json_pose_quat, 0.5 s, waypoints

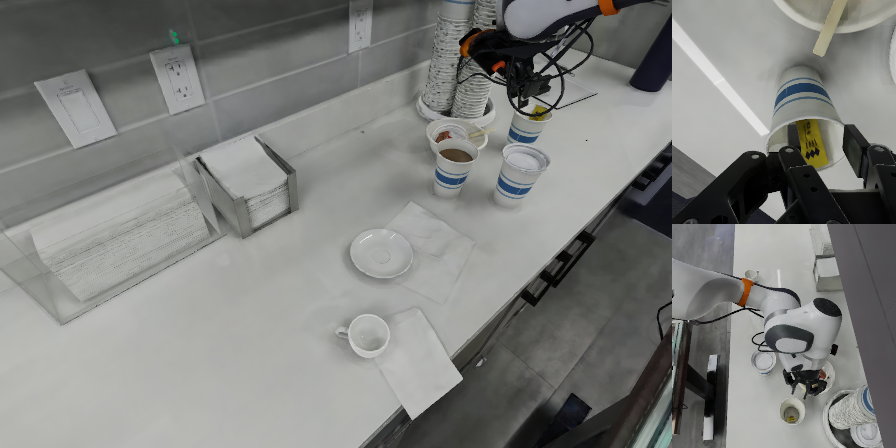R 607 -237 155, -16 -34 -93, 88 -47 2, 37. Camera 271 598 574, 52 -44 -73, -64 -77 1
{"arm": {"position": [0.607, -0.237, 0.155], "rotation": [0.109, 0.844, 0.501, -0.159], "gripper": 0.037}}

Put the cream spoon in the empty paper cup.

{"arm": {"position": [0.629, -0.219, 0.124], "rotation": [0.021, 0.926, 0.373, -0.060]}}
